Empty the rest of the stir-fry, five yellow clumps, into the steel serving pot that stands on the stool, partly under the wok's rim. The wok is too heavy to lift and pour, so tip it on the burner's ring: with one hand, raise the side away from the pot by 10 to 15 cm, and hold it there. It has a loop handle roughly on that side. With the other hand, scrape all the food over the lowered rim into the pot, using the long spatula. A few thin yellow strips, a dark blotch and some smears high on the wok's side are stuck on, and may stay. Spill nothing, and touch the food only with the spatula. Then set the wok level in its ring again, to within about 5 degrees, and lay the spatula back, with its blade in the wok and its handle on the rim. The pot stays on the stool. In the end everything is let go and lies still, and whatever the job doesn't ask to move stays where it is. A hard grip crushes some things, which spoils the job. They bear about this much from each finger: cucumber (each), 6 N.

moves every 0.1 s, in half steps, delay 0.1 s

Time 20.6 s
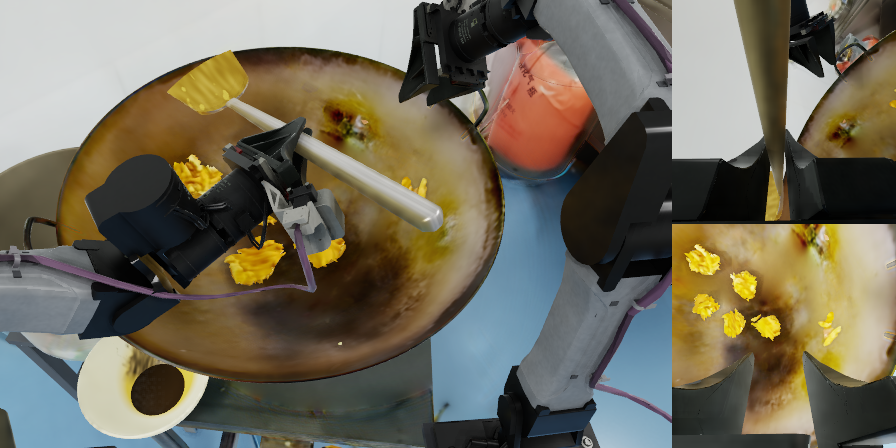C550 R532601395447571546584538539050 L496586356571474566544589487012

R551494533511500529500 L486540528470488462490
R550500532510498528500 L486538528471488460490
R548506533507498528500 L487534526473490459490
R548514539504498528500 L490528526474490457490
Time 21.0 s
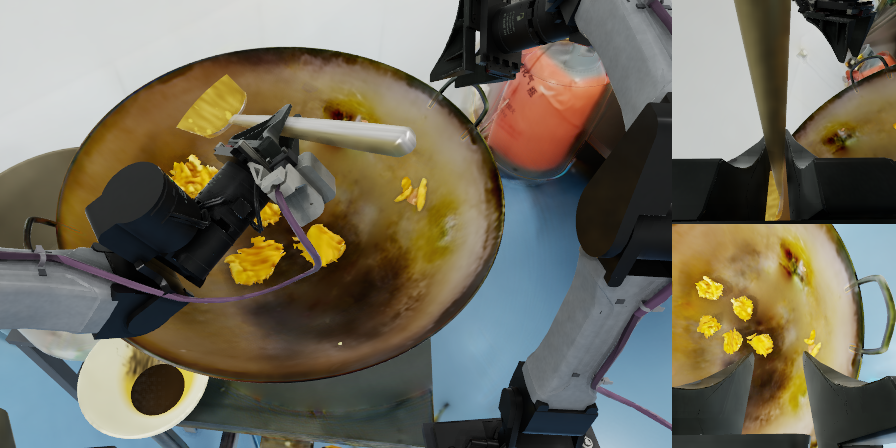C550 R543597403442559556581543539050 L493583360558463573566573484012

R549528542501498528500 L491522527475490456490
R550534543498500528500 L494512527477490454490
R549532545500500527500 L495504526478492453490
R547532543498500528500 L495500523479492451490
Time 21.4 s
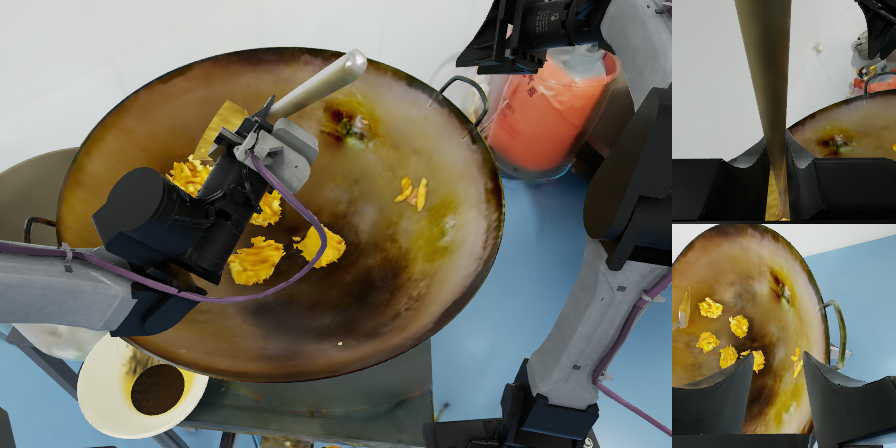C550 R553598412438548562578548540050 L489581364541457580584553486012

R544536546498500528500 L497500524479492451490
R546536548500500527500 L497504524479492451490
R532546543500500524500 L497504527482494451490
R519552536500498521500 L497504527484494455490
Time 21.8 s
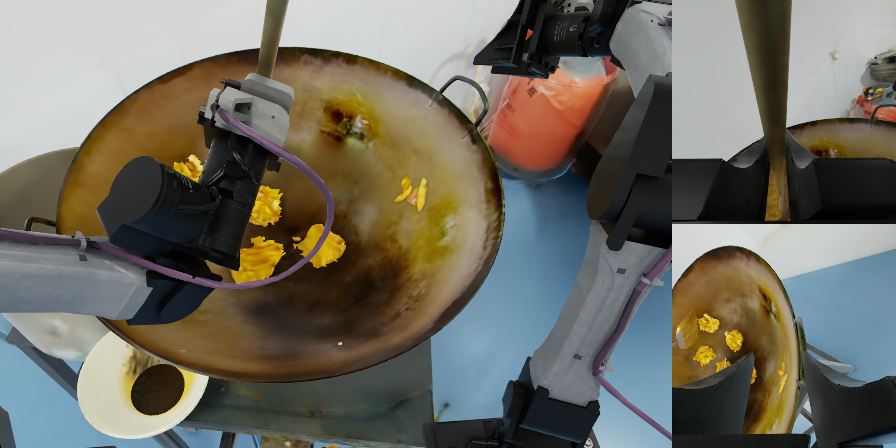C550 R562603421436540566575553540050 L485576367522454586596527490012

R507548520494496519500 L504510522486498468490
R499548501487496518500 L502508524487498467490
R498540496486496515500 L501506525487496467490
R500532494489498512500 L505508524490498472490
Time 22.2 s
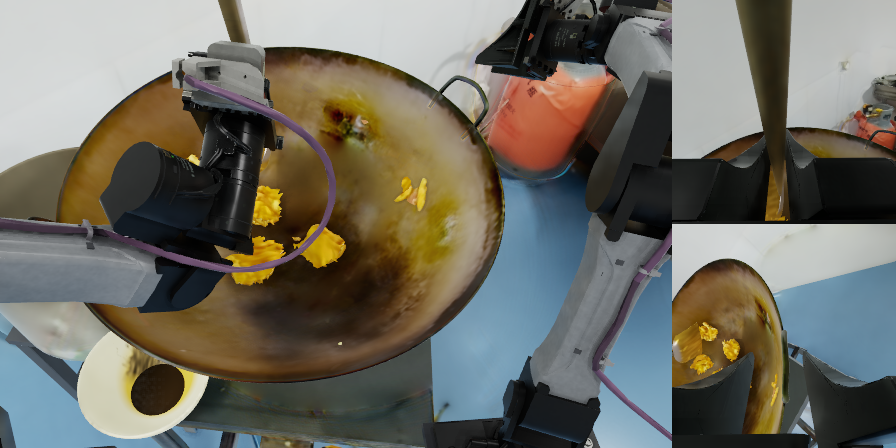C550 R564605426435534568572555542050 L482572369507455589600504495012

R500530494491498510500 L508512524492500479490
R501532493489498509500 L511516524492502485490
R501530493489498509500 L512516525492502488490
R501524496492498506500 L511514526494502489490
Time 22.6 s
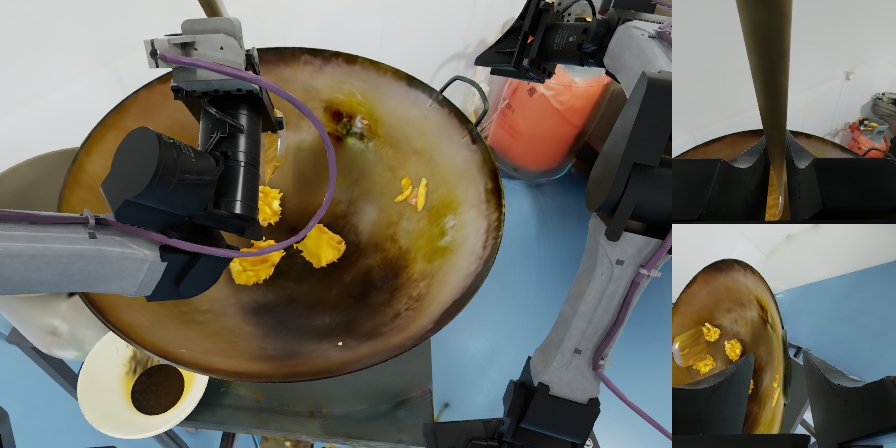C550 R564606426434534567571557541050 L479569371497457590599489498012

R501520496493498505500 L511512526494504492490
R498512496 L512514525495504493490
R500506497 L512514522495504493490
L515512519498504496490
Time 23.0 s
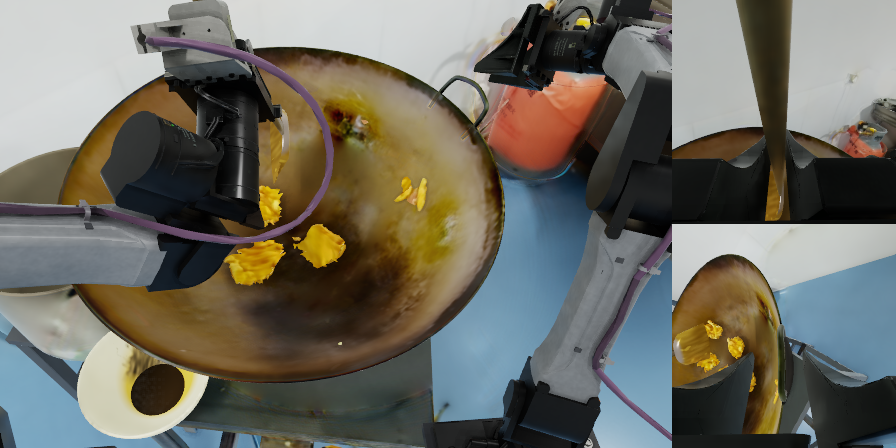C550 R564609425433534565569560540050 L477568373492460591598482501012

L518514516
L522518515499506504490
L522518515499508504490
L523518516500508506490
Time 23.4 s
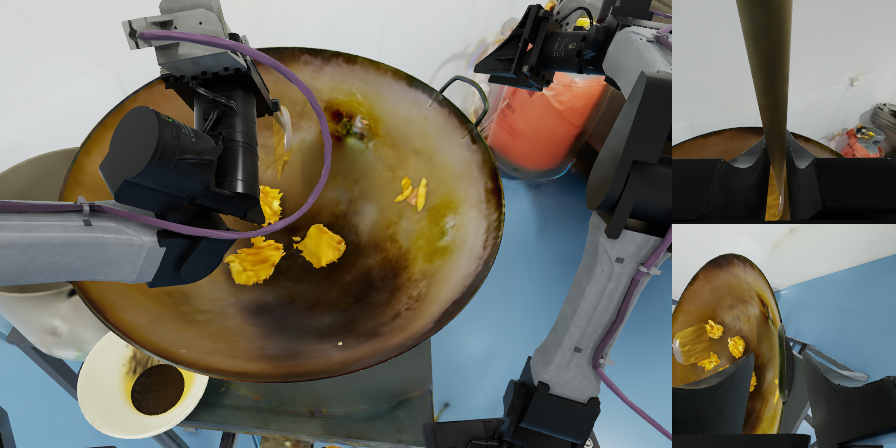C550 R564609425432534565569560540050 L477567373489461591598479502012

L523518516500508506490
L522514512500508506490
L519508506500506506490
L511500502
